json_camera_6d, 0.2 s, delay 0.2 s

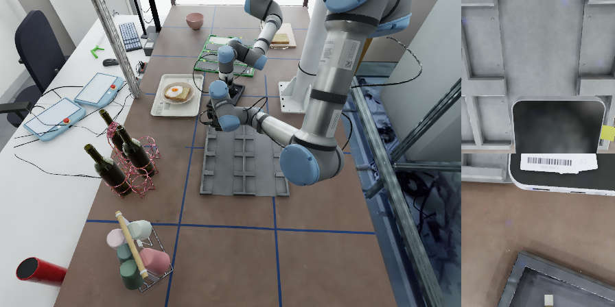R -22 -301 1395, 1 57 82, -100 3 -1, 7. L -37 -169 1234, 3 26 97, -100 -3 4, 76. Camera 995, -1 -58 -82
{"right": {"position": [-0.022, -0.301, 1.395], "rotation": [0.032, 0.818, -0.574, -0.999, 0.032, -0.011], "gripper": 0.007}, "left": {"position": [-0.037, -0.169, 1.234], "rotation": [-0.043, 0.965, -0.257, -0.999, -0.034, 0.037], "gripper": 0.076}}

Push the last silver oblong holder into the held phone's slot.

{"right": {"position": [-0.012, -0.295, 1.309], "rotation": [-0.042, 0.814, -0.579, -0.999, -0.025, 0.038], "gripper": 0.006}, "left": {"position": [-0.038, -0.169, 1.234], "rotation": [-0.044, 0.965, -0.257, -0.999, -0.035, 0.038], "gripper": 0.036}}
